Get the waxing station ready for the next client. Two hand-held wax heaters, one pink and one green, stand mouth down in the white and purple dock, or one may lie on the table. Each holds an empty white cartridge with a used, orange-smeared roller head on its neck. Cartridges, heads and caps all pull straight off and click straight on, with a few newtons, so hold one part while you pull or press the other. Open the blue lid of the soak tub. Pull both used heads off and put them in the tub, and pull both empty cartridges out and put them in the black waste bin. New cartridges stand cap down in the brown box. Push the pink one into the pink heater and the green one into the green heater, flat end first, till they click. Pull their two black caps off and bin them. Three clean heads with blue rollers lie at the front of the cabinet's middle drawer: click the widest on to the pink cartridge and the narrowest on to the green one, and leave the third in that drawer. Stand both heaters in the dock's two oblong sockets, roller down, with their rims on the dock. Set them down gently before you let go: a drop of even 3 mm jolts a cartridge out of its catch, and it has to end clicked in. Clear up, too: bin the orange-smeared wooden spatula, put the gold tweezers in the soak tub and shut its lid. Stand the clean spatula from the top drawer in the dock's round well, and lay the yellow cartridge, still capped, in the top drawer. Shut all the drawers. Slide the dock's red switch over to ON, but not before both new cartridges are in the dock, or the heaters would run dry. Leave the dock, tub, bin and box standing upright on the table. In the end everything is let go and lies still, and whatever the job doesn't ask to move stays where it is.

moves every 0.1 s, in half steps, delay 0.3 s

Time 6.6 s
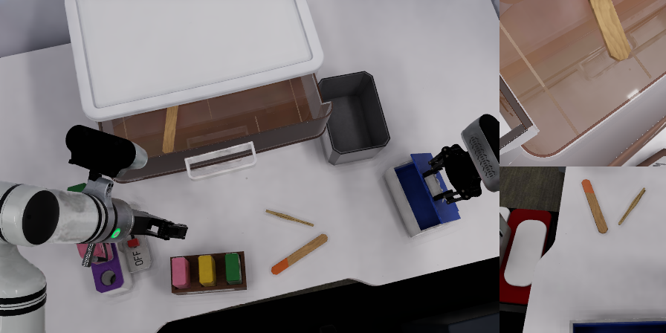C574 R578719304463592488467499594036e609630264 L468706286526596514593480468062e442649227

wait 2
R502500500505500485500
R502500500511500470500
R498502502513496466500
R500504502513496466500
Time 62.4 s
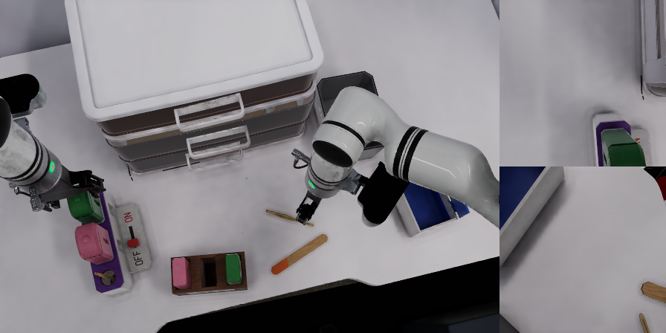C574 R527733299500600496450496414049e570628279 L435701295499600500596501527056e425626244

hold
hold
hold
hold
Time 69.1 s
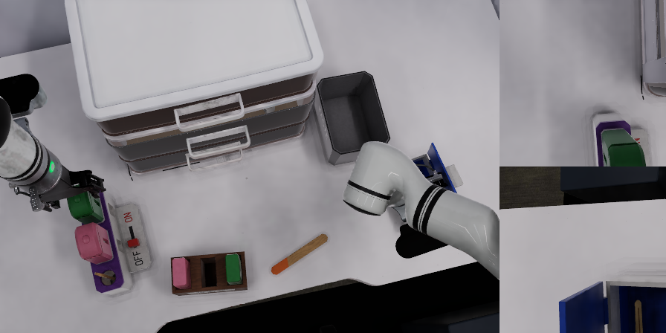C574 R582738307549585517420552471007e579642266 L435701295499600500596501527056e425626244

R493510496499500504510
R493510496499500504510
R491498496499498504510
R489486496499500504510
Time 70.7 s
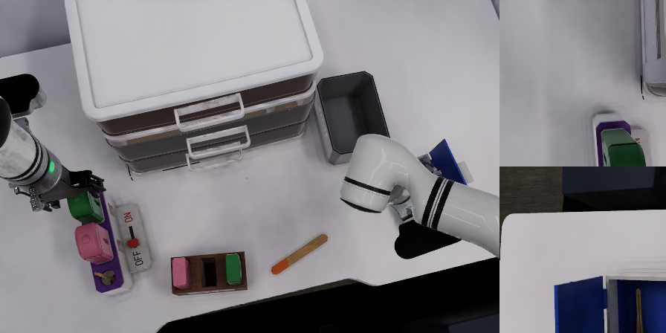C574 R578727305548586517419551470017e582639269 L435701295499600500596501527056e425626244

hold
R487502493501506504500e498500502
R454504478501520516500e491498502
R408502462500532531500e487496505
R380494450498540538500e482496508
R375486444494540538500e482494508
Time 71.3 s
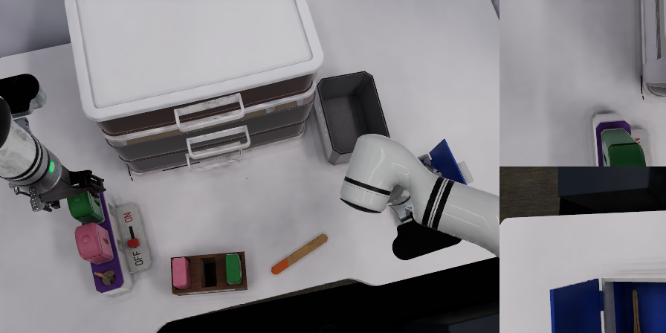C574 R576727304546587515416549475017e582639269 L435701295499600500596501527056e425626244

R394482451494534529500e482496506
R429486468494520519500e487498503
R470494487496506507500e493498503
R494498499
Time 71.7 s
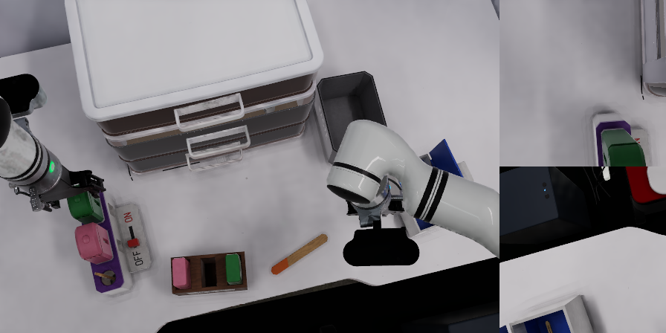C574 R554726294526597503403526502017e579638270 L435701295499600500596501527056e425626244

hold
hold
hold
R493506492499506504500e502502498
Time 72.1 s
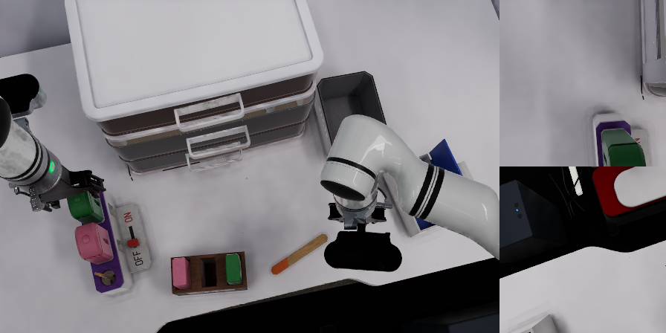C574 R547724291520598499402520507017e578638271 L435701295499600500596501527056e425626244

R476520477495524513500e510506492
R455536460489546524500e519510488
R441542450483564529500e526514483
R432538453481576533500e529516478
R428530464479582532500e532516476
R435520478480578528500e529514478
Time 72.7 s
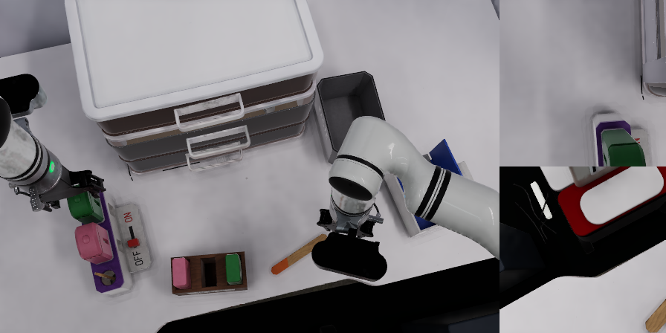C574 R540729285507599491405509530017e580639269 L435701295499600500596501527056e425626244

R451510491483562521500e523510480
R474506498489538512500e513506486
R491504502495516505500e507502495
hold
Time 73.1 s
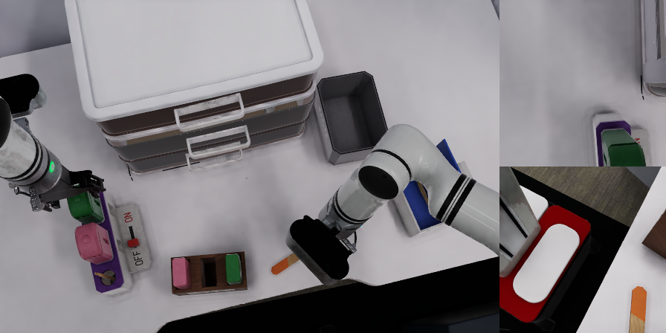C574 R525735278477595481435499576017e585642265 L435701295499600500596501527056e425626244

hold
hold
hold
hold
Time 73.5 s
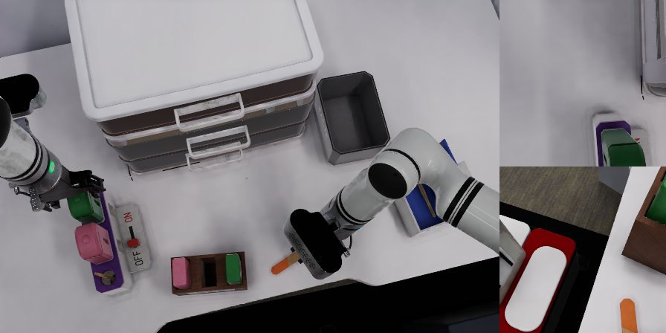C574 R523735278471594480445501583017e587643264 L435701295499600500596501527056e425626244

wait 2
R500512500500500500515
R500524500500500500515
R498528498500500500509
R497528495
R497528497
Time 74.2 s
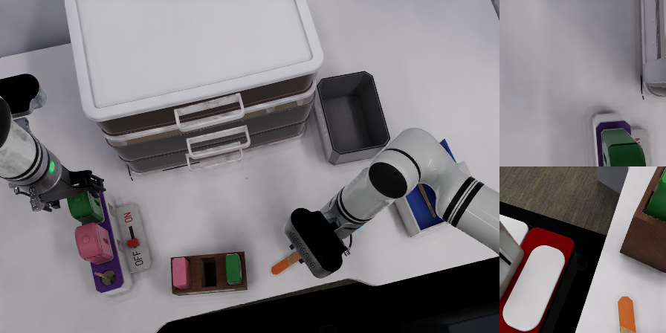C574 R523737279471594481445500583026e586643264 L435701295499600500596501527056e425626244

R498524498
R497516497
R497512497
R497510497500500500469
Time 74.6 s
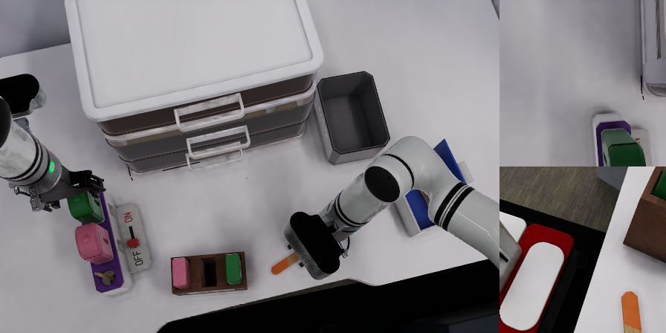C574 R524743279471594481445500583031e584644263 L435701295499600500596501527056e425626244

R497510497500500500469
R497506497500500500481e498494508
R498504498500500500487e500494508
R498492500500500500487
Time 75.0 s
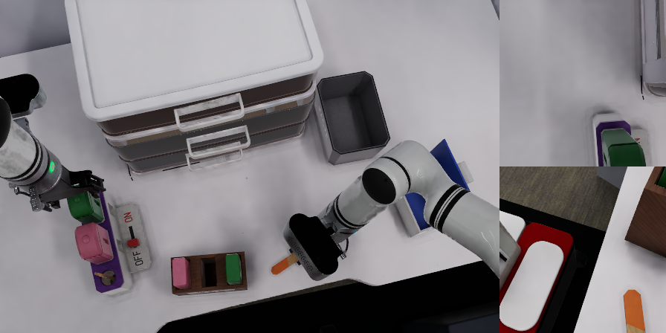C574 R523745279471594481445500584017e583644262 L435701295499600500596501527056e425626244

R498480500500500500487
R500472498
R505472497
R505472497
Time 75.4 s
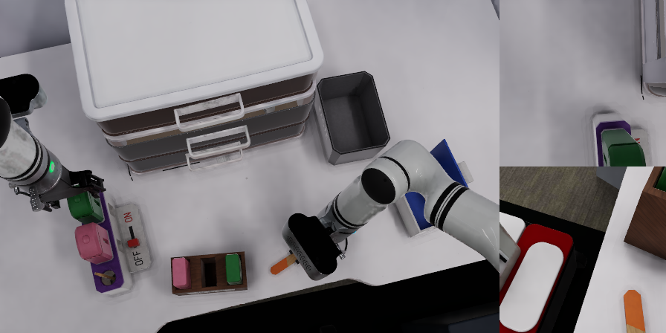C574 R523744279471594481445500584015e583643264 L435701295499600500596501527056e425626244

R504472499
R504476499
R502476500
R502474498
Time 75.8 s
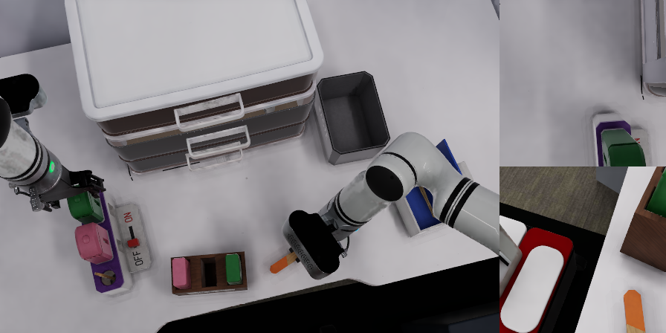C574 R523738278471594481445500584015e586642265 L435701295499600500596501527056e425626244

R502472498
R502470500
R500470500
R500470500
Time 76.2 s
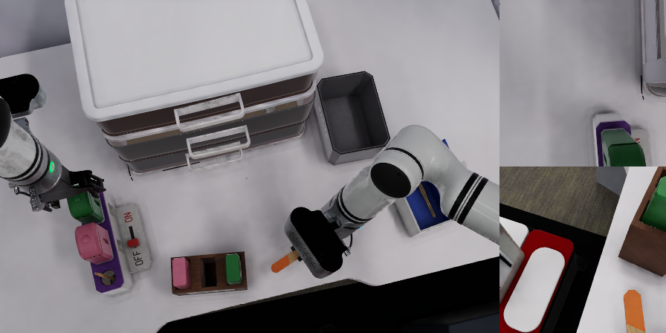C574 R523733278471594481445500584015e589641266 L435701295499600500596501527056e425626244

R500474498
R502486498
R500496500
hold
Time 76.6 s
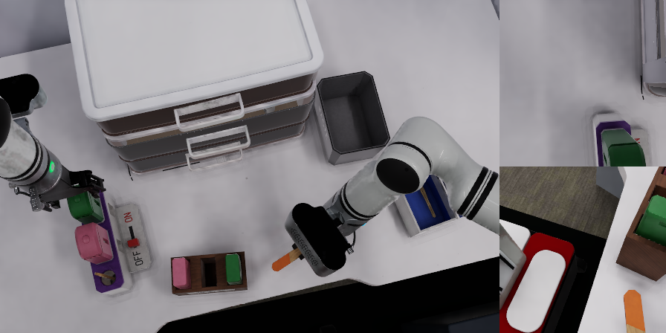C574 R523727278471594481445500584015e590639267 L435701295499600500596501527056e425626244

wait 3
R505500513505496497490e498498502
R517498553518488492490e490496508
R533492605534480485490e482490517
R547480645545474479490e475486521
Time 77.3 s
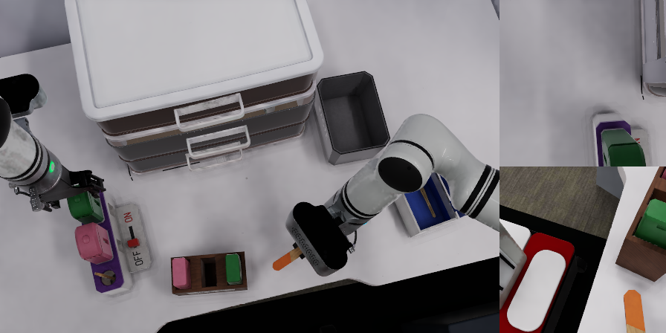C574 R523726279472594481444500583015e590638268 L435701295499600500596501527056e425626244

R556460668549470472490e470484524
R561442671548472467490e464480527
R560426660546476465490e466480525
R555422635538482467490e469482520
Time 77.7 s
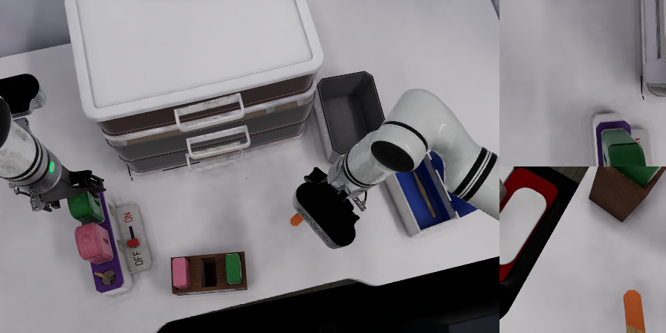C574 R532723303485599503431487571015e587636271 L435701295499600500596501527056e425626244

R542432599528488473490e474486515
R527456557516494483490e484490509
R510484519506498493490e493496503
R502498502
